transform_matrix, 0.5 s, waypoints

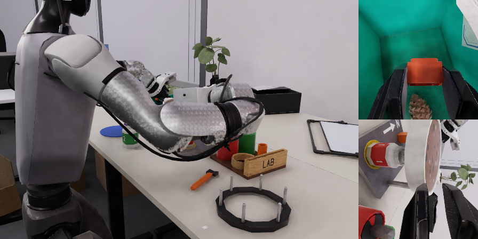R 291 -71 155, 20 93 -30, 10 28 95, 15. L 425 293 51, 70 4 -71, 6 -100 0, 30. Camera -116 -660 327, 49 82 -29, 86 -51 0
right matrix: -0.974 0.105 0.201 0.291 0.222 0.280 0.934 -0.071 0.041 0.954 -0.296 0.155; gripper: 0.015
left matrix: 0.713 0.059 0.698 0.425 0.040 -0.998 0.044 0.293 0.700 -0.004 -0.715 0.051; gripper: 0.030

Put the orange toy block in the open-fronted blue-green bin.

right matrix: -0.986 0.000 0.168 0.295 0.159 0.312 0.937 -0.059 -0.053 0.950 -0.308 0.162
left matrix: 0.713 0.058 0.699 0.425 0.040 -0.998 0.043 0.293 0.700 -0.003 -0.714 0.050; gripper: 0.000
